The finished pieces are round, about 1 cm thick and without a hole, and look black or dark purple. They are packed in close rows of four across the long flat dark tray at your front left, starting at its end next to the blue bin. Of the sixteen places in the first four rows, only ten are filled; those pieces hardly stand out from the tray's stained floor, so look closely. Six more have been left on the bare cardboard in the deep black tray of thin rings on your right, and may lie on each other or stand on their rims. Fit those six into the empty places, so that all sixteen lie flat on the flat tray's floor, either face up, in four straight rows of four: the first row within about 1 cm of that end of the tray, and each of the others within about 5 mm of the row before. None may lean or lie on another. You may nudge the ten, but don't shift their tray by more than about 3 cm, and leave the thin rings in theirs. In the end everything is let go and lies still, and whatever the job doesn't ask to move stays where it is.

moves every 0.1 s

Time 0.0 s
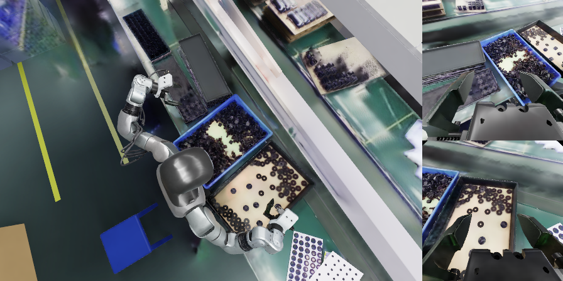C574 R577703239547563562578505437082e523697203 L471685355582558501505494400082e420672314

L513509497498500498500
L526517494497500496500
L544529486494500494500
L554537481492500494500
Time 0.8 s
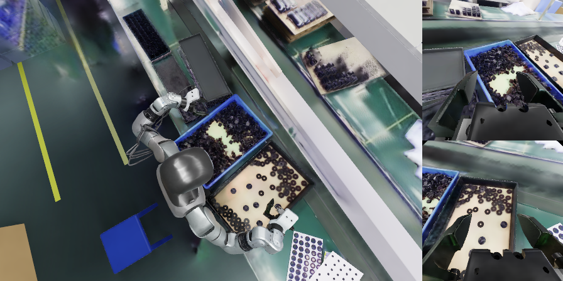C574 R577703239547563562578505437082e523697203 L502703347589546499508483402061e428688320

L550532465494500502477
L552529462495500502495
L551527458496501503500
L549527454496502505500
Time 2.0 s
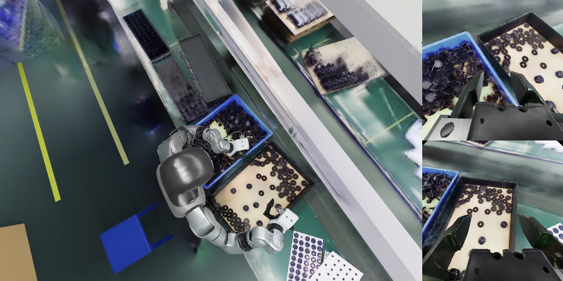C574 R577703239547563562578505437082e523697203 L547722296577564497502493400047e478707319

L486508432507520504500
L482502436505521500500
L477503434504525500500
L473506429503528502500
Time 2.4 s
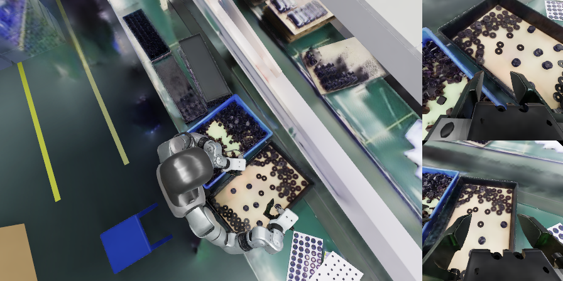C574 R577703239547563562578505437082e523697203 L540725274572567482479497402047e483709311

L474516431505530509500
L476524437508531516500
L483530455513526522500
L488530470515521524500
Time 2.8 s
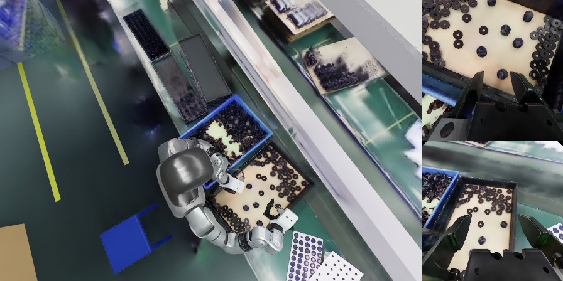C574 R577703239547563562578505437082e523697203 L534733254549582469450498414047e492708302

L493520486511513516500
L495510494505507508500
L497501498501503502500
L499497496
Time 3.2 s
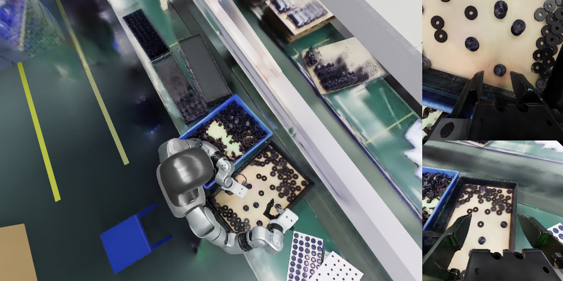C574 R577703239547563562578505437082e523697203 L532738253537589473445497417047e496704299

L500496496501503498500
L500495496501503498500
L500496497
L500497498
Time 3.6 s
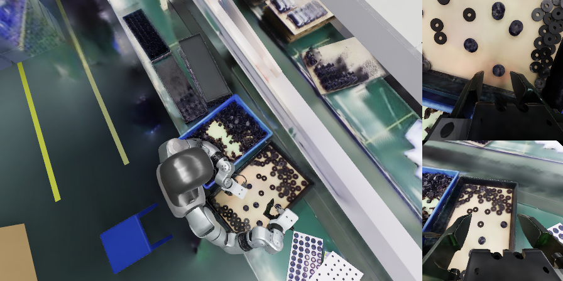C574 R577703239547563562578505437082e523697203 L532737253537589473443498418047e497704299

L500498499
hold
hold
hold
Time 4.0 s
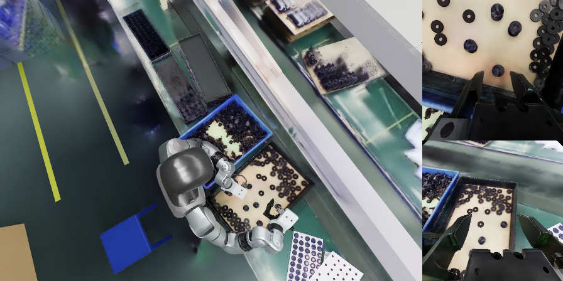C574 R577703239547563562578505437082e523697203 L532737252537589472443498418047e497704299

hold
L500511498502500503500
L499522496505500507500
L501527498505499506500
L501525502504499504500
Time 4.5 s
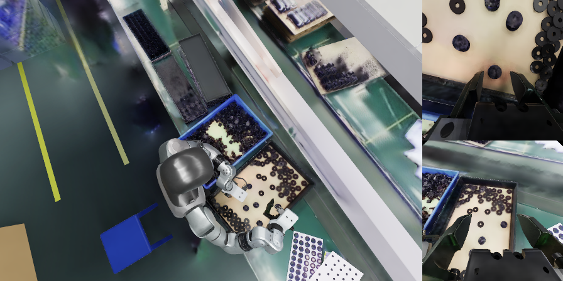C574 R577703239547563562578505437082e523697203 L531743250531591474442497419047e497704296

L502515504503498501500
L501508503
L501503501501499500465
L501502501500499500465
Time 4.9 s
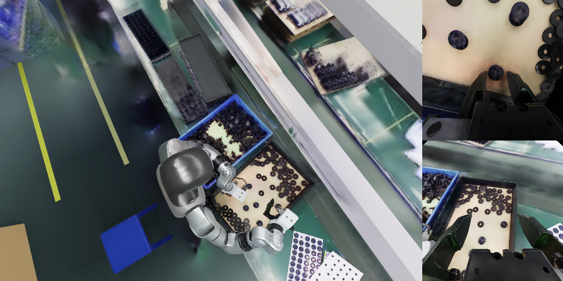C574 R577703239547563562578505437082e523697203 L531745251531592476442498418031e497704296

L501501502500499500478
L501501502501499500486
L501501502501499500486
L501501501500499500486
hold
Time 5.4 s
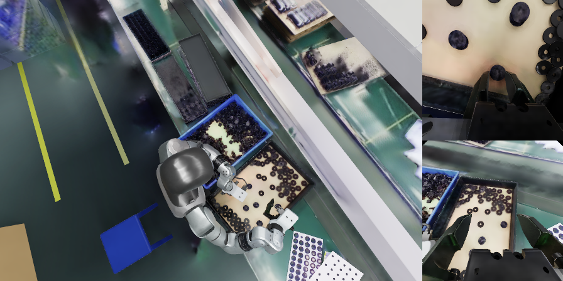C574 R577703239547563562578505437082e523697203 L531745251531592476442498418027e497704296

hold
hold
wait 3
L500485502495498493490
L501468504490497485490
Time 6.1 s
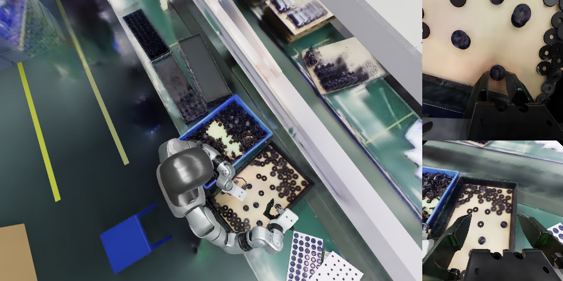C574 R577703239547563563578505437082e523697203 L532744252535590476445499417027e495706297

L503449515485490475490
L506441526483482471490
L515449544487476475490
L524460557492475481490
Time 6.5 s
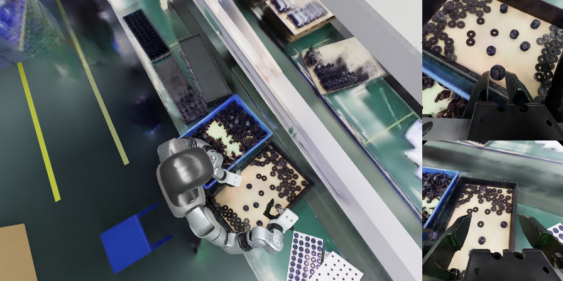C574 R577703239547563563578505437082e523697203 L535728264564572475465499406027e485711306

L529475567497474489490
L529483569498475493490
L521488571499474495490
L513492577500472497490
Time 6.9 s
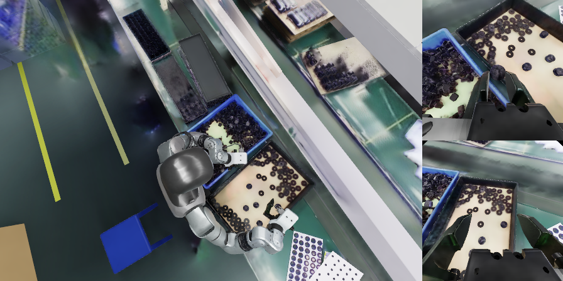C574 R577703239547563563578505437082e523697203 L544723289575566496496499400027e480709314

L497493576499471498490
L485494575499470498490
L471494570499471498490
L464492564500472498490
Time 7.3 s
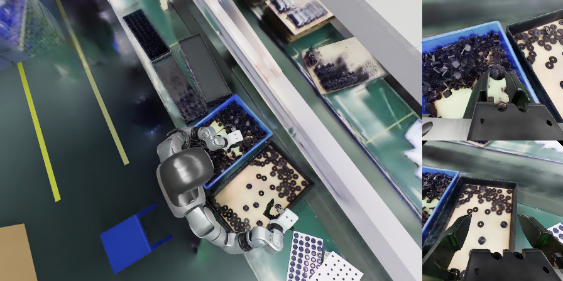C574 R577703239547563563578505437082e523697203 L537723316570567524533499406027e470709319

L457493559500473498490
L453493555500474497490
L446495550500474498490
L443494546500474497490
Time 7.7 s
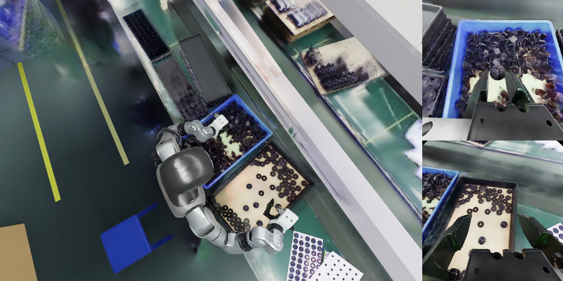C574 R577703239547563563578505437082e523697203 L518725335557568546563499422027e453708319

L438496537500476497490
L435496533501477497490e443485482
L434497530502477498490e447483476
L435496532503477498490
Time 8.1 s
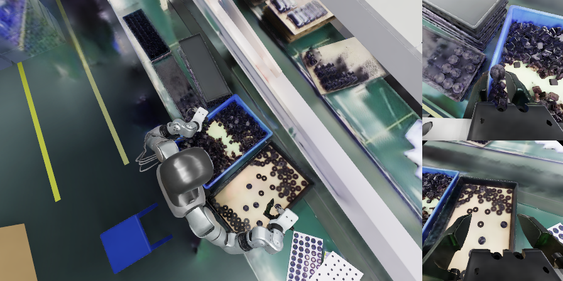C574 R577703239547563563578505437082e523697203 L493727347540570559584498445027e434705313

L444501537500476499490
L452505543496475501490
L472516529491482503490
L486525510487490505490
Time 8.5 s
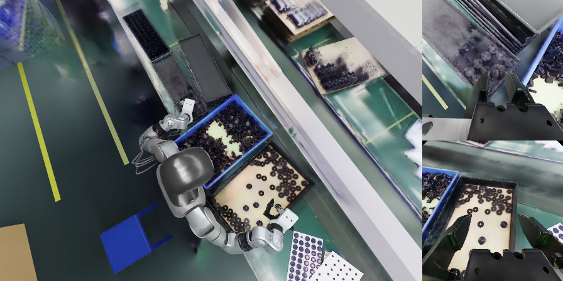C574 R577703239547563563578505437082e523697203 L479730358523573564595497469027e429702310

L496520498491497504490
L497511497495499503490
L498503498
L498501499
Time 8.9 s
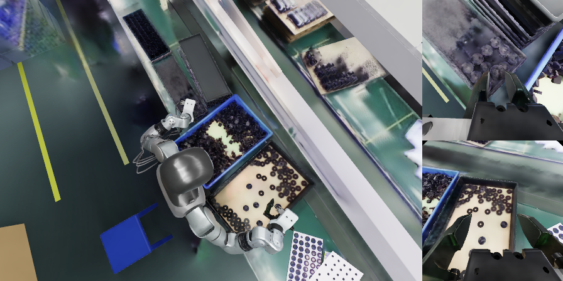C574 R577703239547563563578505437082e523697203 L479734358520577560596498471027e430703311

L499501498
hold
hold
hold
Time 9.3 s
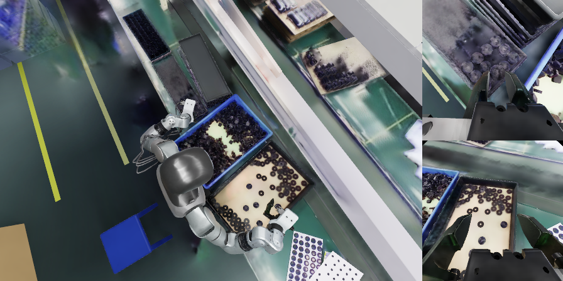C574 R577703239547563563578505437082e523697203 L479734358520578559596497471027e430703311

hold
hold
L498506498
L495512496
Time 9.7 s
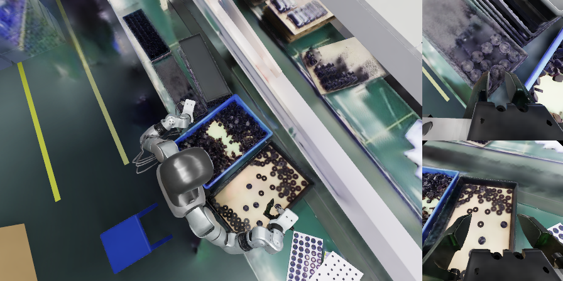C574 R577703239547563563578505437082e523697203 L478736357520579559596498471027e430703310

L495512497
L498507500
L500503500
L500503499
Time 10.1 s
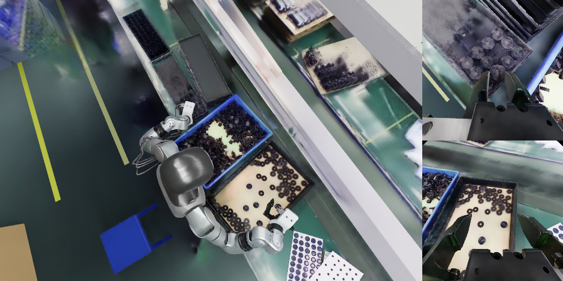C574 R577703239547563563578505437082e523697203 L477738356520578559596498471027e429704308

L499503498
L499502497
L500502498
L500503499
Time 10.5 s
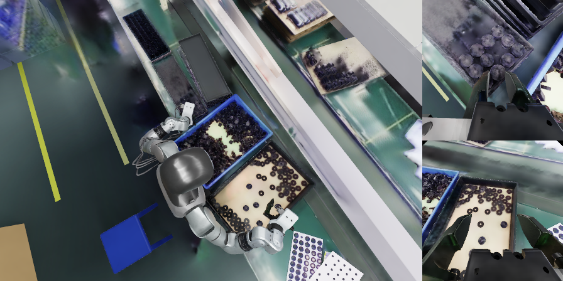C574 R577703239547563563578505437082e523697203 L477739356520578559596498471027e429704307

L500503501
L500504502
L499503502e503505496
L499502501
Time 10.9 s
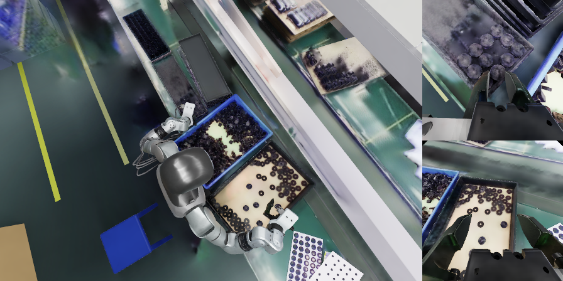C574 R577703239547563563578505437082e523697203 L478740356520578559595497470027e430705307

L499501501
L498501501
L498501501
hold
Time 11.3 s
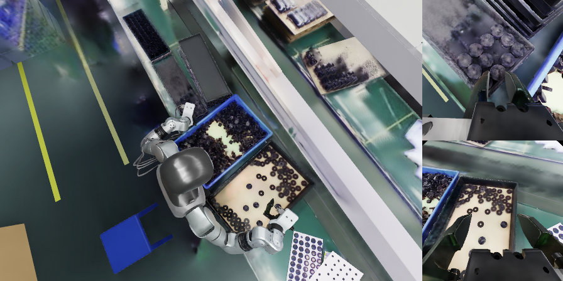C574 R577703239547563563578505437082e523697203 L477740356520578559596498471027e430705306

hold
hold
hold
hold
L500500500500500500514
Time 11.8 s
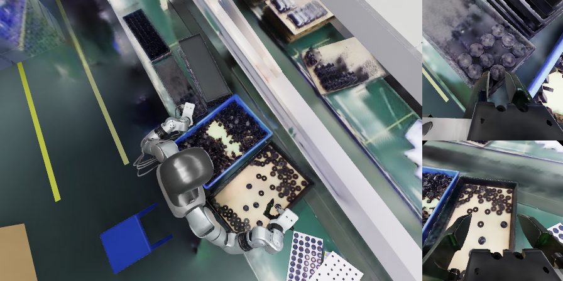C574 R577703239547563563578505437082e523697203 L477740356520578559596498471028e430705306

L500500500500500500508
L500499500500500500505
L501498500
L502494501
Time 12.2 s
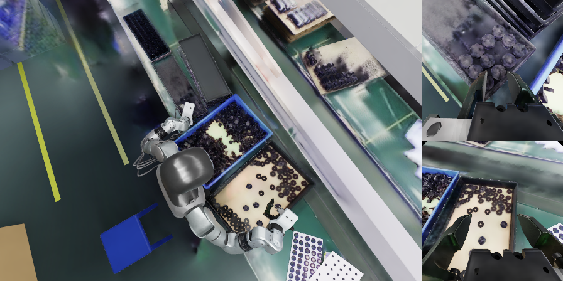C574 R577703239547563563578505437082e523697203 L477740356520578560596498471035e430705306

L503490503
L507478495504506498500
L511469486509512496500
L533464477511519495500
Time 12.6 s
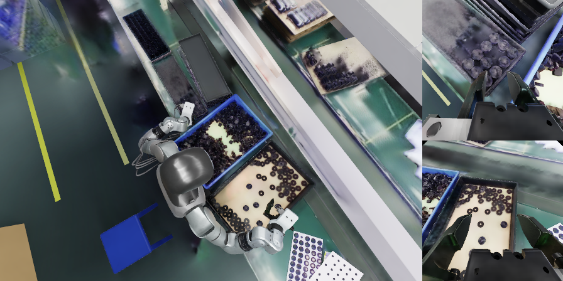C574 R577703239547563563578505437082e523697203 L479733354525574562593499464035e430704308

L552465473510524494500
L567475471506526496500
L569486470503525498500
L569494468500524500511
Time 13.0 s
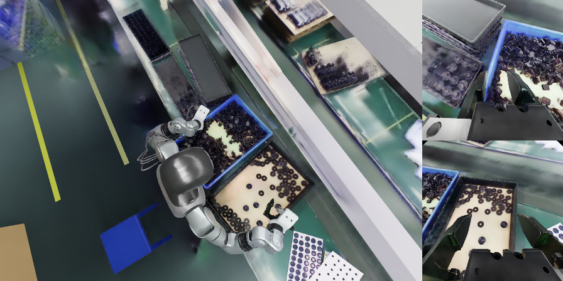C574 R577703239546563563578505437082e523697203 L503722346549565558578497438037e439705316

L565500465499524502511
L561503459499525503507
L558505454500527503500
L553506446500528503500e547499508
